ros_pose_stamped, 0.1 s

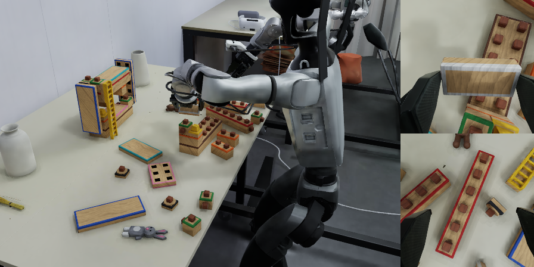R 288 -269 129, 58 24 -78, 38 -92 0, 74. L 331 10 122, 19 -60 -77, -97 -23 -5, 63. Camera -87 1000 638, 31 -81 -49, -93 -36 0
right_pose: {position: {x: 0.2877, y: -0.2695, z: 0.1293}, orientation: {x: -0.924, y: -0.182, z: -0.328, w: 0.066}}
right_gripper: {position: 0.0740}
left_pose: {position: {x: 0.3313, y: 0.0098, z: 0.1224}, orientation: {x: 0.735, y: -0.589, z: 0.278, w: 0.189}}
left_gripper: {position: 0.0630}

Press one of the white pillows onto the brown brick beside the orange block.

right_pose: {position: {x: 0.2877, y: -0.2695, z: 0.1300}, orientation: {x: -0.924, y: -0.183, z: -0.330, w: 0.067}}
right_gripper: {position: 0.0750}
left_pose: {position: {x: 0.3152, y: 0.0113, z: 0.0971}, orientation: {x: 0.708, y: -0.690, z: 0.115, w: 0.097}}
left_gripper: {position: 0.0217}
